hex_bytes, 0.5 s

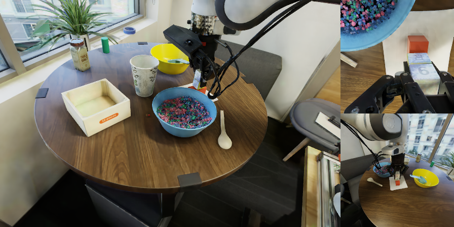R 131 330 530, 11 99 6, -49 1 87, 30. Camera 392, 6 67 74, 100 -10 0

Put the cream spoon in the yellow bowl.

7F17F48107FA8067FA4D5
